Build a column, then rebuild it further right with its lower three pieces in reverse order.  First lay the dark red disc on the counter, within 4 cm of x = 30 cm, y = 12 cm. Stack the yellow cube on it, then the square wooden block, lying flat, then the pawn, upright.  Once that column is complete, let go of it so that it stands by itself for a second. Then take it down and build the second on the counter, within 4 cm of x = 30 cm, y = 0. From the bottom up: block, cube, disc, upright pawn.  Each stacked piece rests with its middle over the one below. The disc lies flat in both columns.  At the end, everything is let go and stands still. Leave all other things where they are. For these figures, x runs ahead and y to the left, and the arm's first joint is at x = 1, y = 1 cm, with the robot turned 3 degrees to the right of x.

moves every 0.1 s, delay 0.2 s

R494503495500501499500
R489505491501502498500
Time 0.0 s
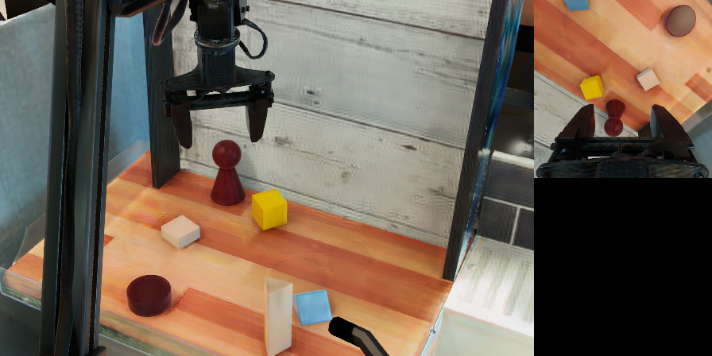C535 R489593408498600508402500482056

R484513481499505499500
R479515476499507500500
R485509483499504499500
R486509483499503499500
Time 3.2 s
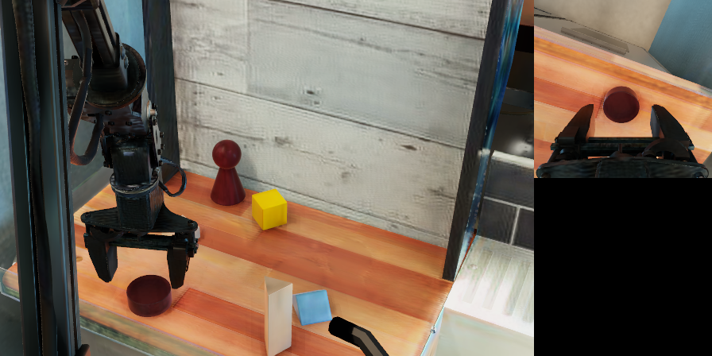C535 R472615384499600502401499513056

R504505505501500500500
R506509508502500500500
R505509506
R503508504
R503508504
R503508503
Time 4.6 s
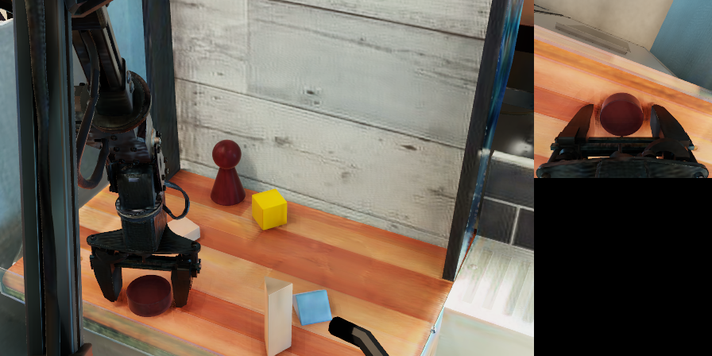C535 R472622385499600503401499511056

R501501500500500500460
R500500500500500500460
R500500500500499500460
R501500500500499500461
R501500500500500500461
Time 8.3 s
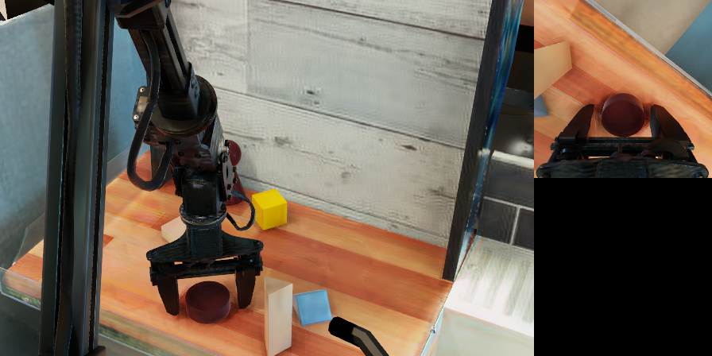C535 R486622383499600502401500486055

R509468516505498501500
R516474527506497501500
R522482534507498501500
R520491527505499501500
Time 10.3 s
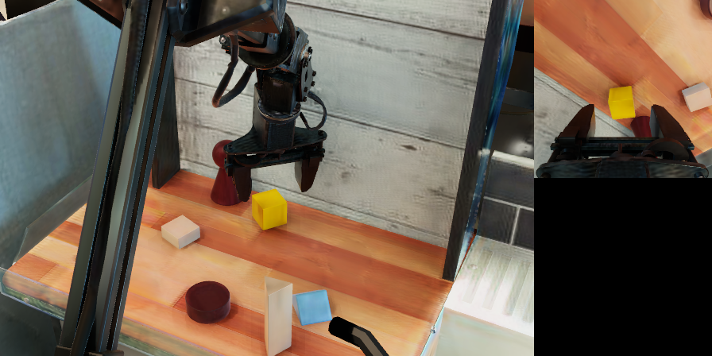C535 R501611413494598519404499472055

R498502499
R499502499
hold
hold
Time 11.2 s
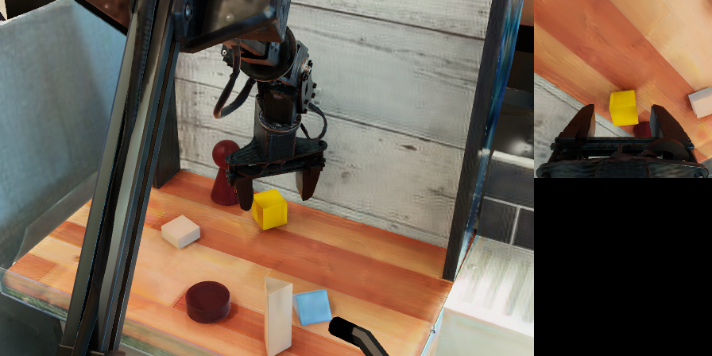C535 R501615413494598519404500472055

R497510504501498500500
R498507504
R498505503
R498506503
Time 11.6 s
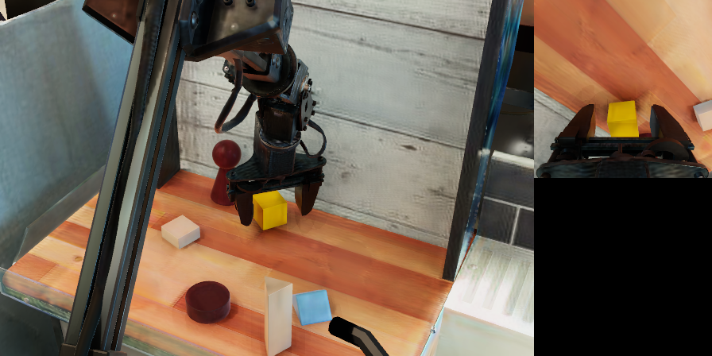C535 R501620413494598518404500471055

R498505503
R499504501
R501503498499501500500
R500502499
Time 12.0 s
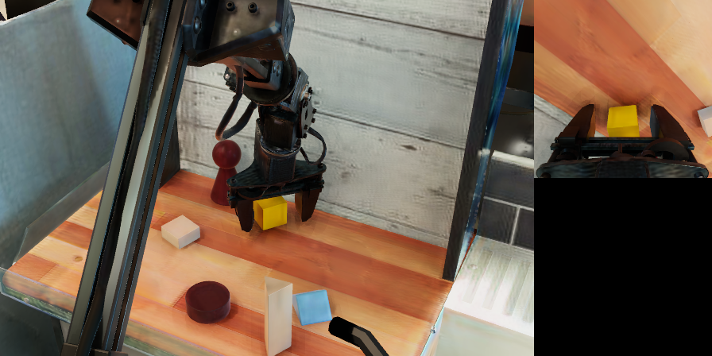C535 R501622413494598519404500471055

hold
hold
hold
hold
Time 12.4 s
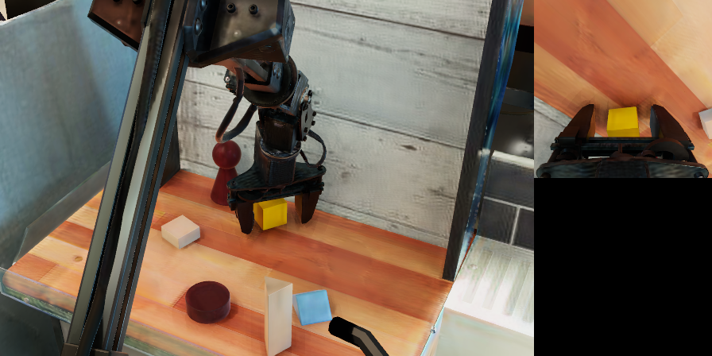C535 R501622413494598519404500471055

R500499500500500500460
R500499500500500500460
R500500500500500500460
R500500501500500500471
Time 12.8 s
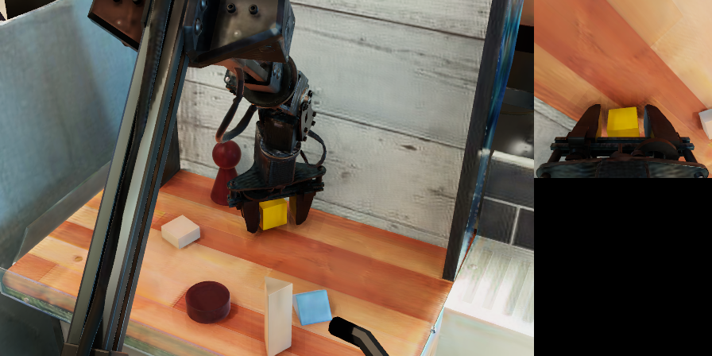C535 R501622413494598519404500471037

R500500500500500500471
R500499500500500500471
R503490496499500500490
R507480491498501500490
R499470487500499500490
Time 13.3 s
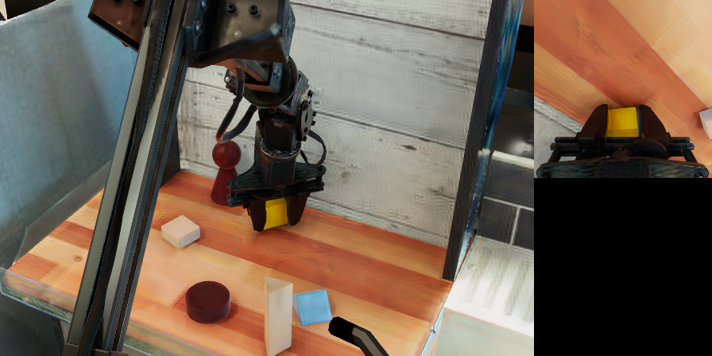C535 R501622413494598518404500471030

R489464486504497500490
R484468479504496499490
R483476473504495499490
R483482470503495499490
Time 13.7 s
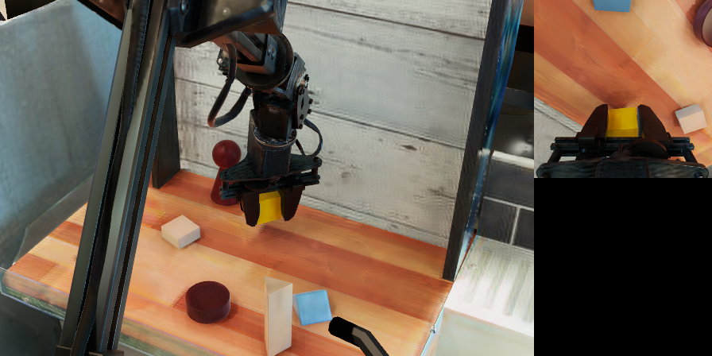C535 R500615407493599516405498470030

R482486470502496499490
R481489469502496500490
R481491467501495500490
R487492480501497500490
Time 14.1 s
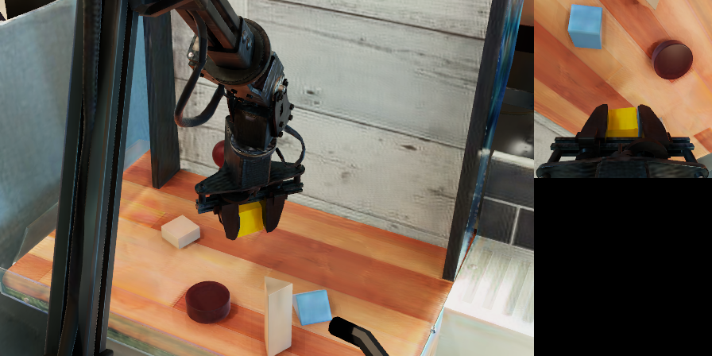C535 R494611395493598517406499466030

R488499483501497500490
R488506480501497500490
R487509476499497500490
R491504485
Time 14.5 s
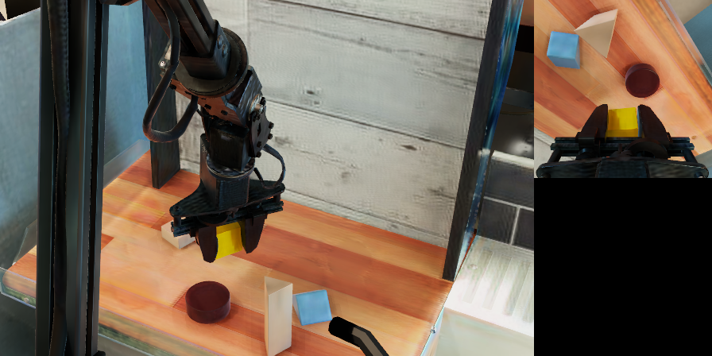C535 R490610386493598517407499462030

R494506492
R496509495
R497511495499499500490
R497511495
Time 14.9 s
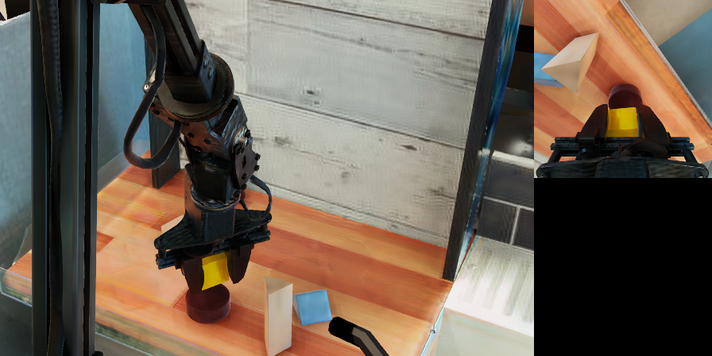C535 R488613381493598517408500461030

R497509496
R497509496
R497509497
R498508497
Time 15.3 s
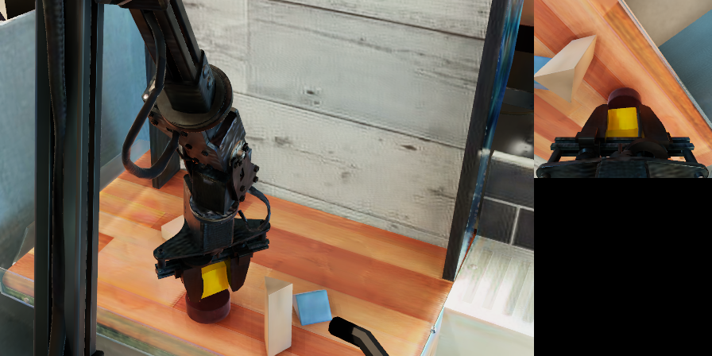C535 R487615380493598518408501461030

R500505498
R501503499499500500490
R500502499
R500501498
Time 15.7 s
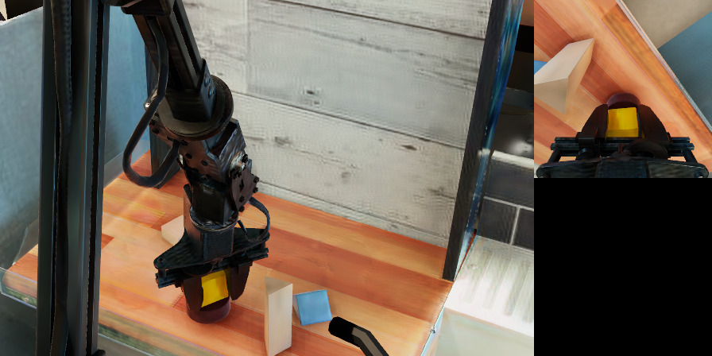C535 R487618380493598517408500460030

hold
hold
R500500499500500500527
R500500499500500500527
R500500500500500500523
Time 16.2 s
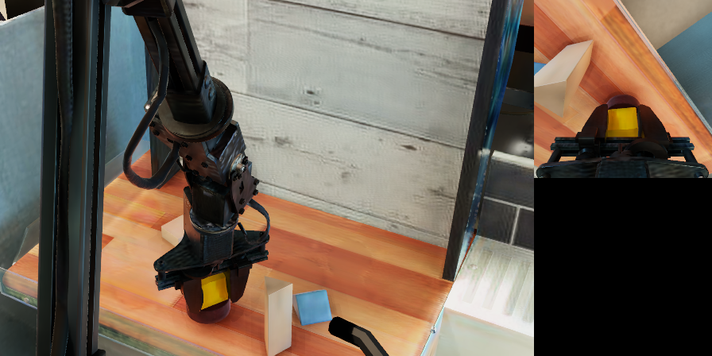C535 R487618380493598517408500460031

R501500500500500500506
hold
hold
hold
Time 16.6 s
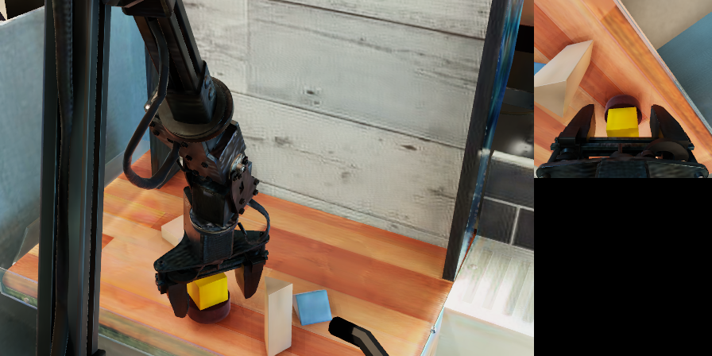C535 R487618380493598517408500460055

R500491498
R501482498
R498472504499498500500
R494465511500495499500
R491476525499490497500
R487489535497485496500
R487499528496488498500
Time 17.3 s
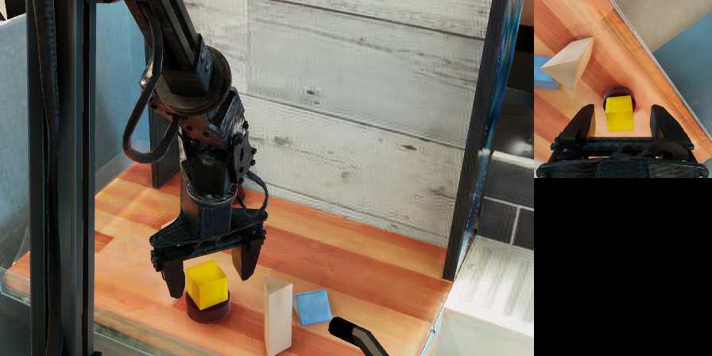C535 R487610381492599512409498458055

R486508525495488498500
R486511529494487497500
R487510527496488497500
R487512522496489497500
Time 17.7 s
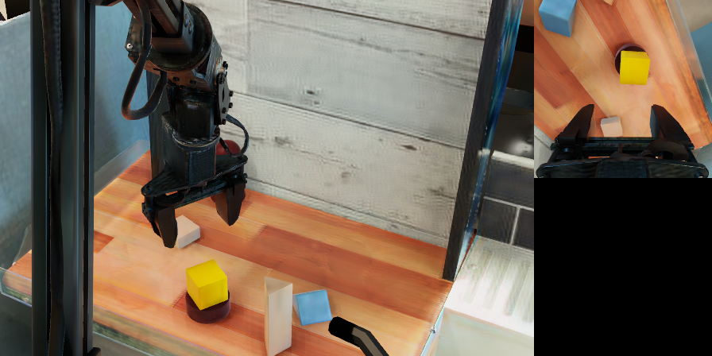C535 R483608393494600508417499444055

R488511520496489497500
R489511520496491498500
R493508510497494499500
R495507508499495499500
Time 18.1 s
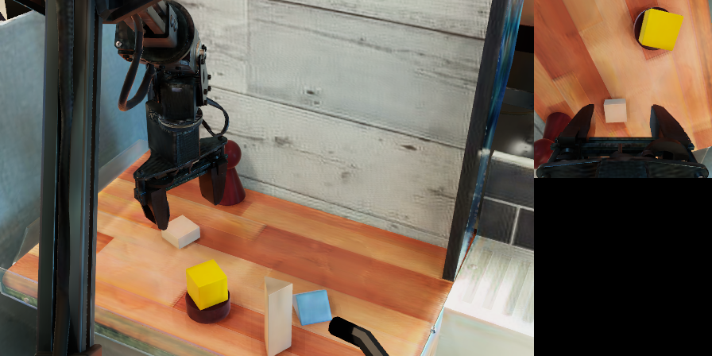C535 R479611403497600503425499434055

R496506509500496498500
R496505510500496498500
R495504507500497499500
R496505505
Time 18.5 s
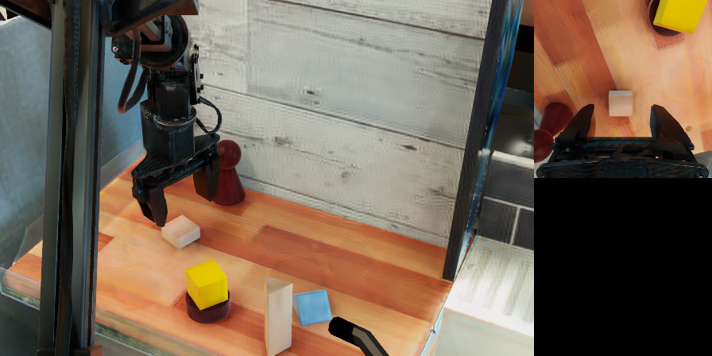C535 R478613407498600502428500431055

R497506504
R497505504501498499500
R500504501501500500500
R501503498499501500500
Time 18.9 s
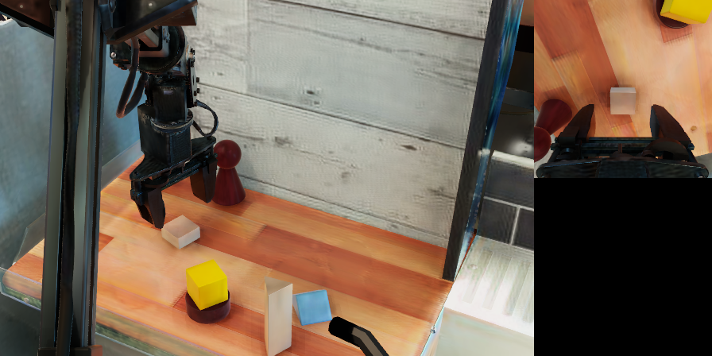C535 R477615408498600501429500430055

R501502498
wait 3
R500507501501501501500
R499511502
R500510502500502501500
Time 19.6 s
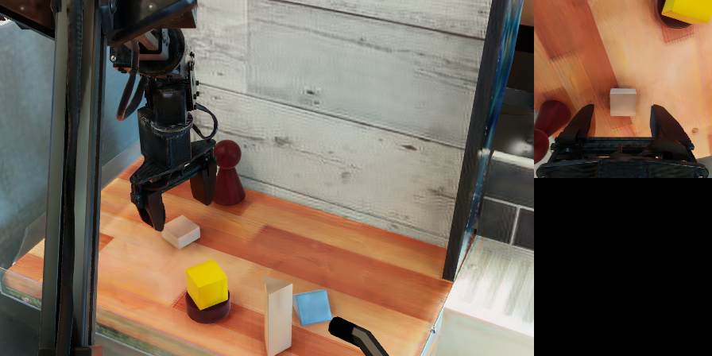C535 R477616409498600502429500430055

R500508501
R499507502
R499506503502502501500
R499506503
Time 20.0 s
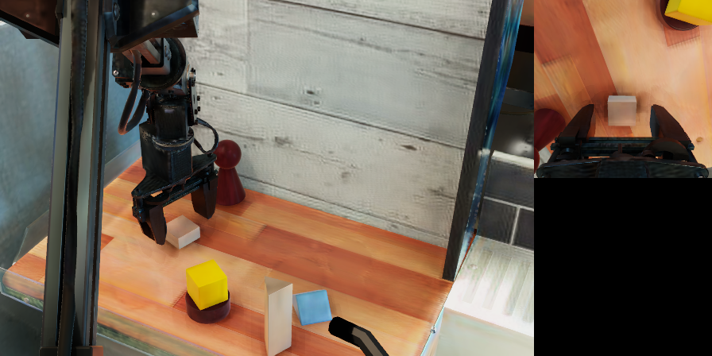C535 R477620408498600500429499430055

R499506501
R500506498499500500500
R500504496498499499500
R500502498
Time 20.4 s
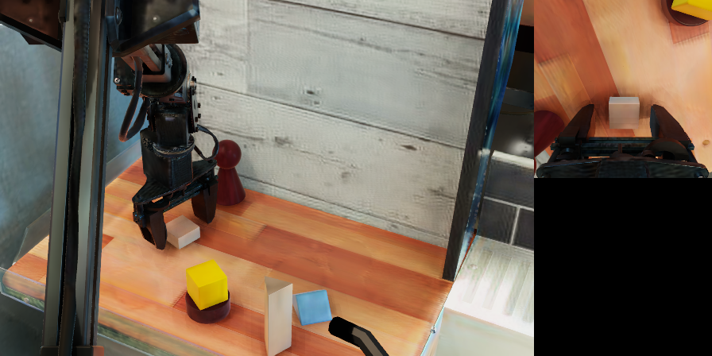C535 R477622409498600502428500430055

hold
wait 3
R500500500500501501460
R500500500500500501460
R500500500500500500460
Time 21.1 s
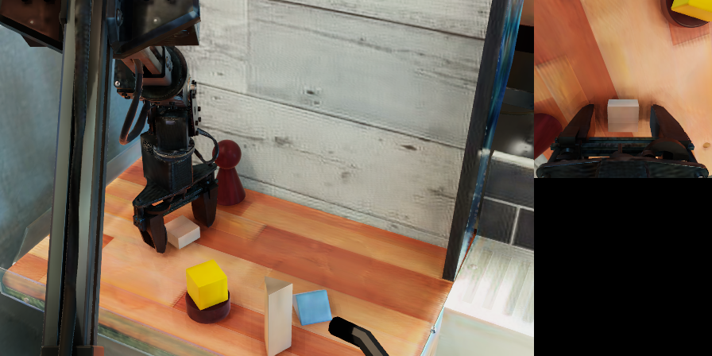C535 R477623409498600501428500430049

R500500500500500500473
R500500500500500500473
R501500500500500500473
R502490497499501500490
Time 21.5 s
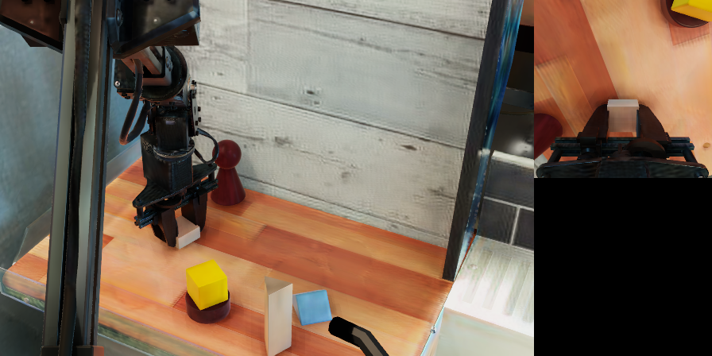C535 R477623409498600501428500430028

R503481494498502500490
R508472492500510500490
R513468490503517499490
R512467486505519499490
R513470482504519500490
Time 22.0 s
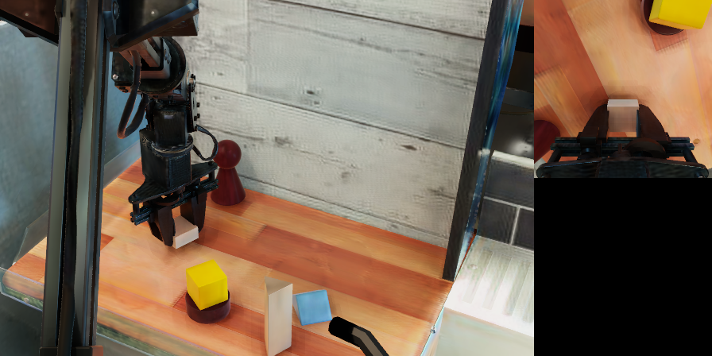C535 R477619405498600498423497437028

R512475477503519500490
R512476475503518500490
R512479473502518500490
R513480472502519500490
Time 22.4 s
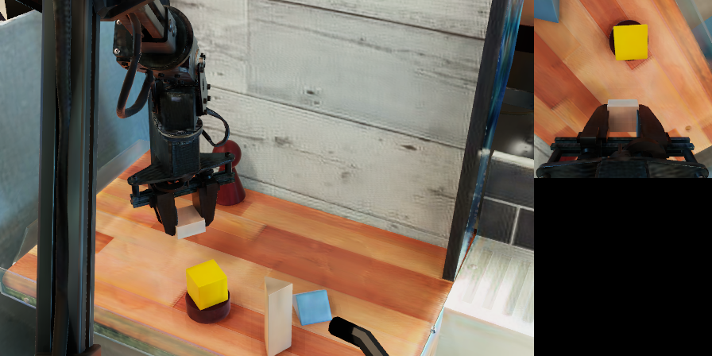C535 R481611397498600500409498459028

R513490473502516500490
R511497477501513500490
R509500482500511500490
R507505489500505500490
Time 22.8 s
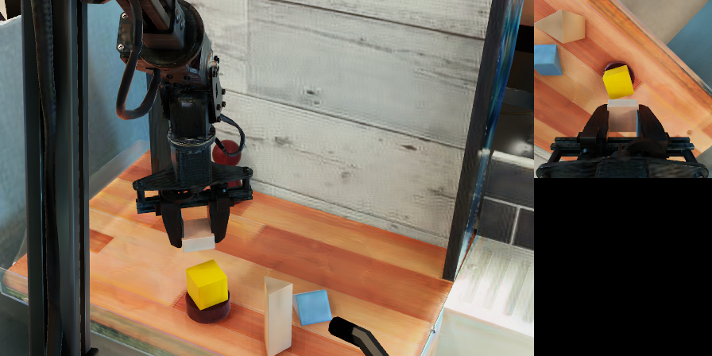C535 R484607386498600500402498480028

R504507495
R503509496
R502508497
R502507497
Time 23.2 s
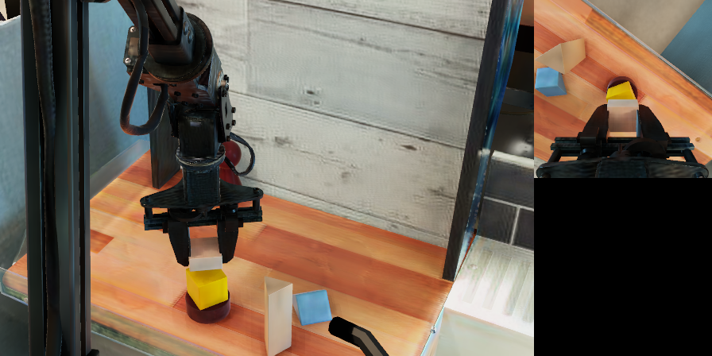C535 R486608382499600501401499487028

R502508497499500500490
R501508497
R501507498
R500504499
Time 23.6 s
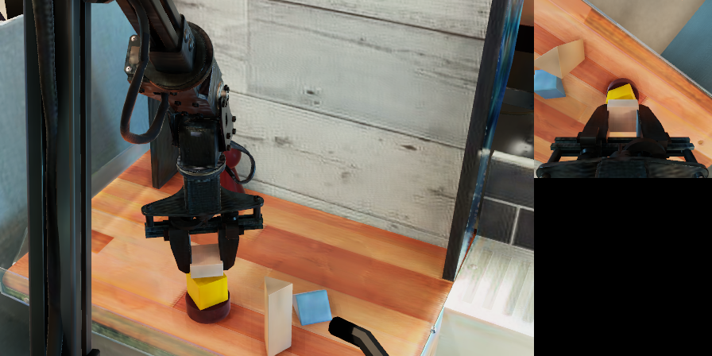C535 R486610382499600502401499487028

R499502501500499500490
hold
hold
hold
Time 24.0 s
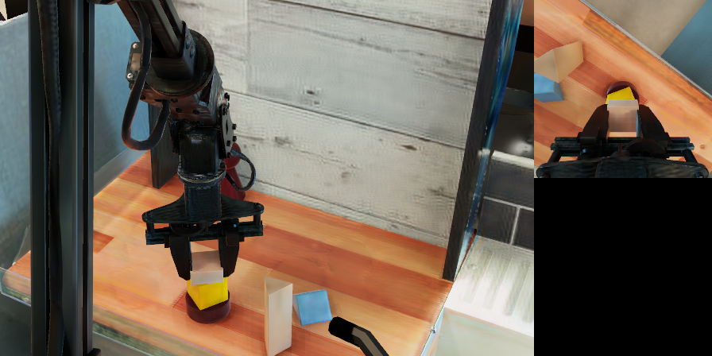C535 R486612382499600501401499487028

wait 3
R501500500500500500529
R500500499500500500529
R500500500500500500524
R500500500500500500506
hold
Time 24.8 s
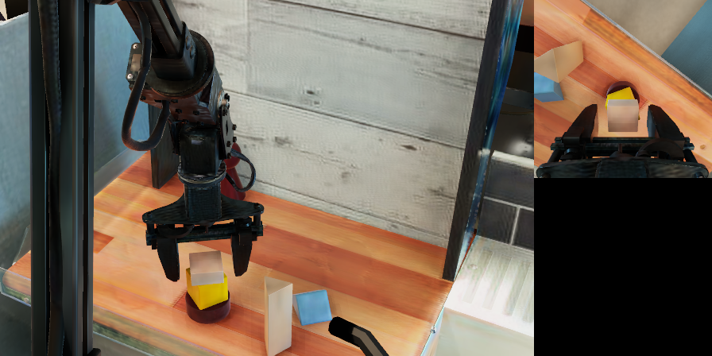C535 R486612382499600501401499486052

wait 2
R501489503501502500500
R501479506502504500500
R499477519506508500500
R497477532511511499500
R496484537512513499500
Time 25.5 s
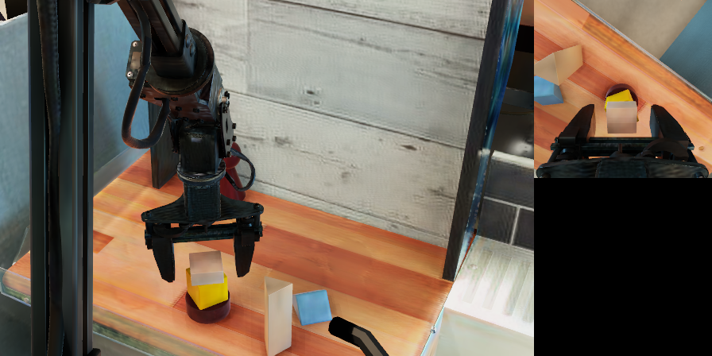C535 R486610382499600500401499489055

R497490539511513499500
R497492539510513499500
R497493539510513498500
R497497524506507499500
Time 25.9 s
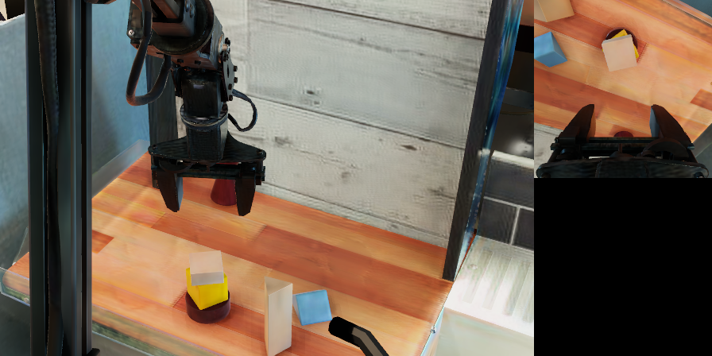C535 R487603397501599516401499511055

R496497522504507499500
R498496527505513498500
R498496531506513497500
R496499525504510497500
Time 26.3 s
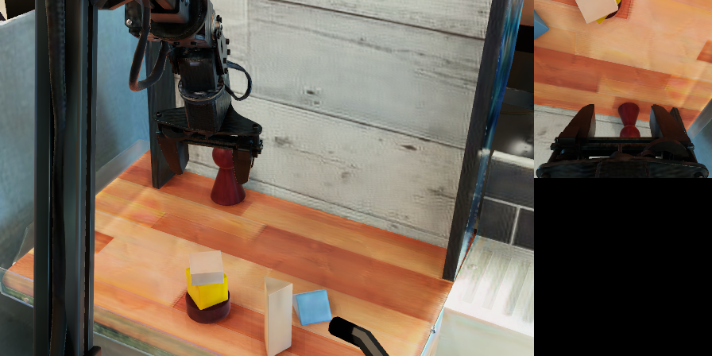C535 R487601408506596526404499527055

R496501520503508497500
R496501511502503498500
R497502509501502499500
R499500511502504499500
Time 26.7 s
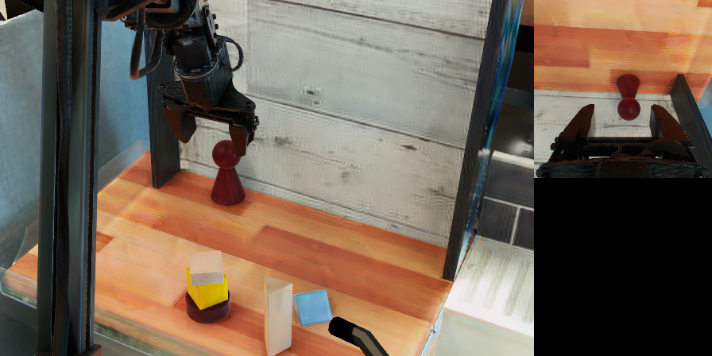C535 R487600417513594531409500541055

R500500511502504499500
R499501508501502499500
R499502506
R500503506501501499500
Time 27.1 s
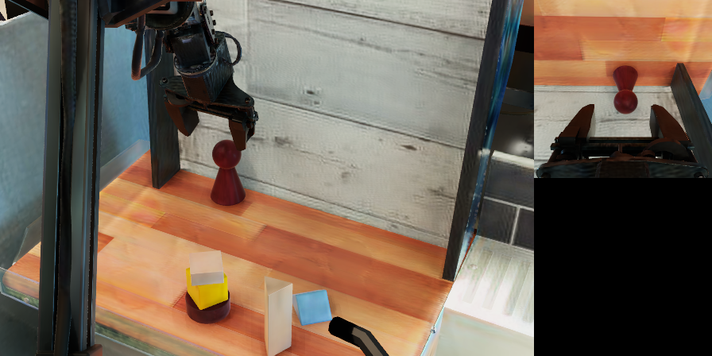C535 R488600421516593532411499545055

R501503506
R501503504
R501503501
hold
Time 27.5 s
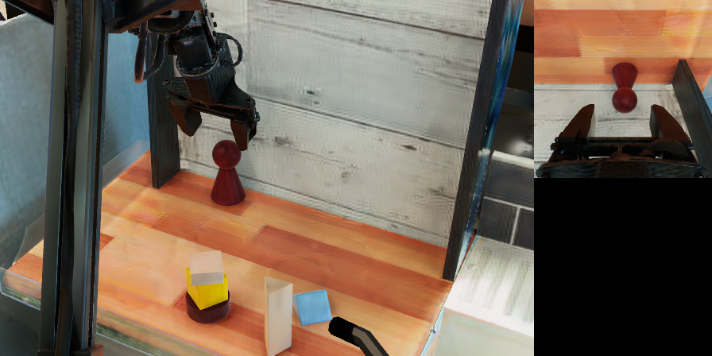C535 R488602423517593533411500545055

hold
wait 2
R504506505502500501500
R507512508
R507512506
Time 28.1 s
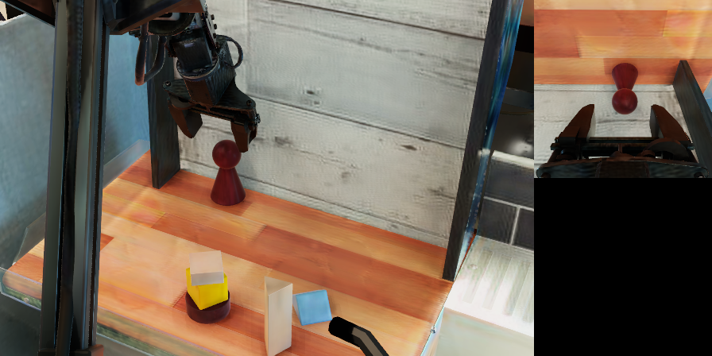C535 R488602423517593533411500545055

R504511504
R504511505
R505511504
R504510503501500501500
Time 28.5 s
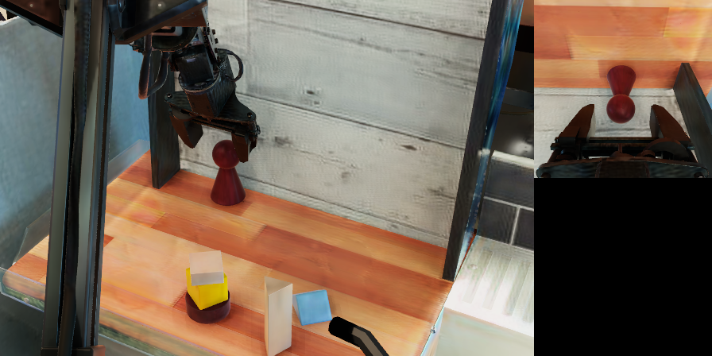C535 R488607425516593534410500544055

R505507503
R505506503
R504506503
R502505501499501500500
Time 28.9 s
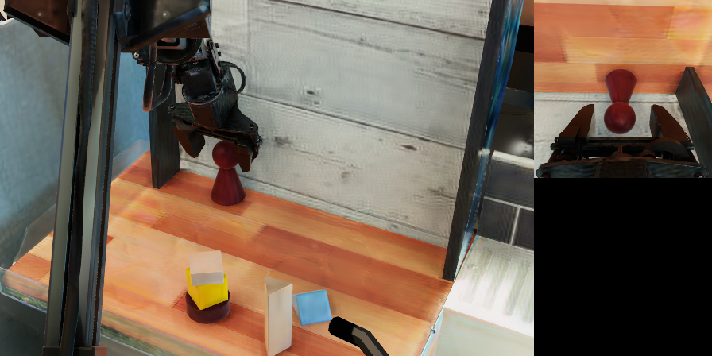C535 R489611427516593534410499543055

R501504499
hold
hold
hold
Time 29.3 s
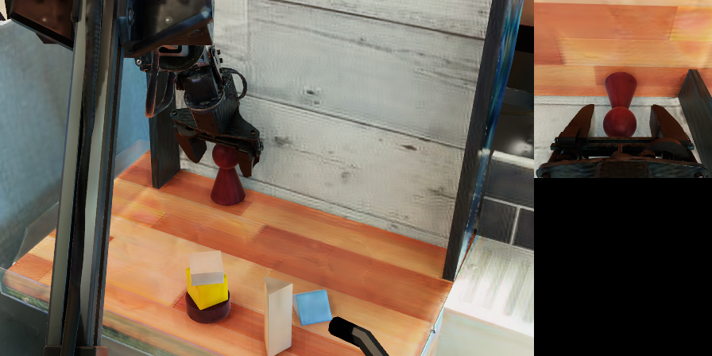C535 R489612427516593534410499543055

hold
R501500500500501500460
R501500500500500500460
R500500500500500501460
R501500500500500500471
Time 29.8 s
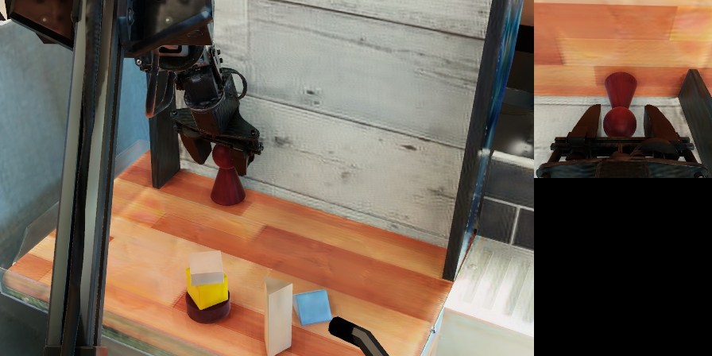C535 R489612427516593534410499544037

R501499500500500500471
R501499500500501500471
R500490497499500500490
R501481494498500500490
R502469489501497500490
R502463484504494501490
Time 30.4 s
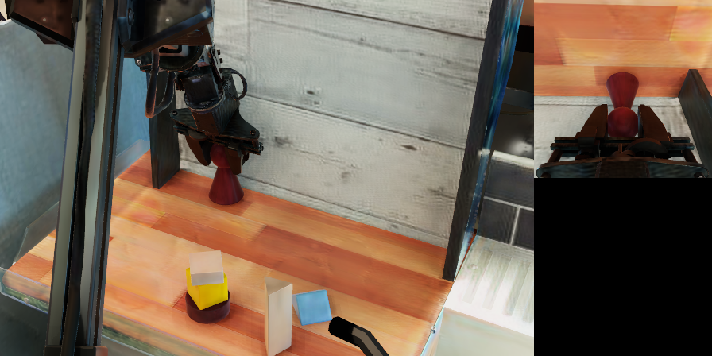C535 R489612426516593533410500544030

R502463477505494501490
R502468472504494500490
R500473468502494500490
R499475468503494500490
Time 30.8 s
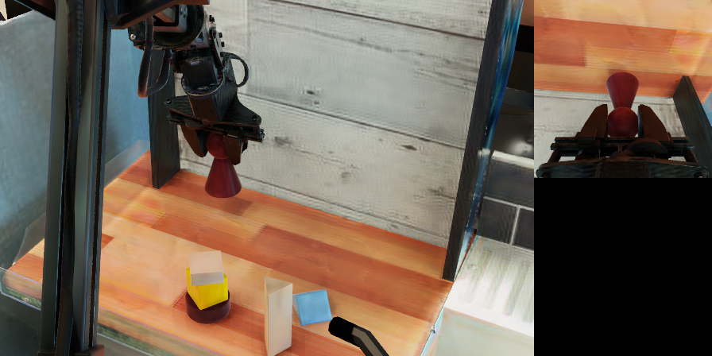C535 R489604418513593533407500536030

R500476467503494500490
R499477466503494500490
R501483480503498500490
R501484480502497500490
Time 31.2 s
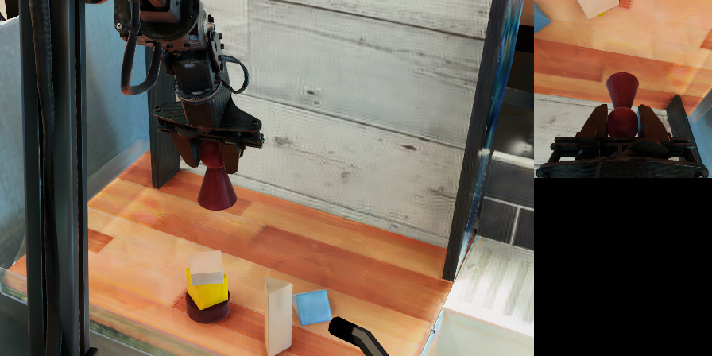C535 R488598404509593534404500526030

R499484472502494500490
R499483465502494500490
R500488467502495500490
R500494472502496500490
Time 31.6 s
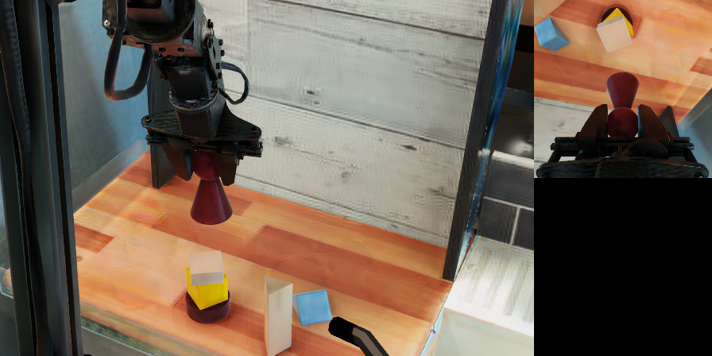C535 R487594394506594535402499519030

R500499476501497500490
R501498485
R501502493
R501507496
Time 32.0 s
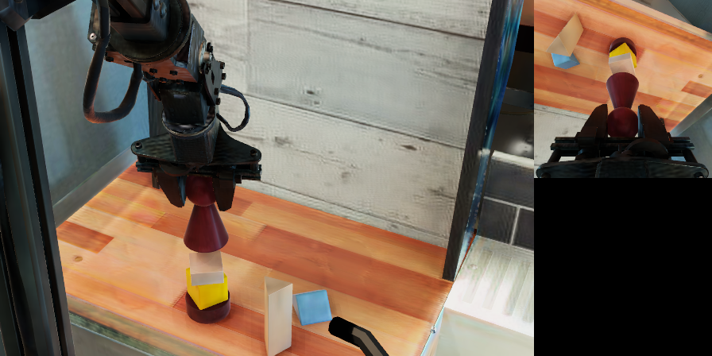C535 R487593383504593535401499513030

R501510496499500500490
R500509496
R500507497
R500508498
